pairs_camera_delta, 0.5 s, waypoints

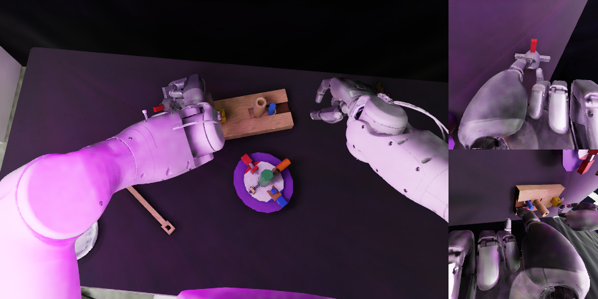R 218 -101 912, -34 19 92, -41 85 -33, 25, tips -46 -78 198, -43 -111 198, -24 -78 97, -4 -79 90, 16 -86 80. L -118 -113 944, -67 -8 73, 37 -90 23, 21, tips -43 84 193, -41 113 193, -24 82 99, -5 83 92, 16 87 82. Camera 953, 0 -26 -97

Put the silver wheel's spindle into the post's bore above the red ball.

R: position x=+0 y=+0 z=+0 rotation rx=+0.0 ry=-0.1 rz=+0.1 grip=+2 thumb thumb_x=+0 thumb_y=+0 thumb_z=+0 index index_x=+0 index_y=+0 index_z=+0 | L: position x=-4 y=-1 z=+4 rotation rx=+0.0 ry=-0.2 rz=-0.6 grip=+30 thumb thumb_x=-6 thumb_y=-12 thumb_z=+4 index index_x=-6 index_y=+18 index_z=+4 middle middle_x=+0 middle_y=+0 middle_z=+0 ring ring_x=+0 ring_y=+0 ring_z=+0
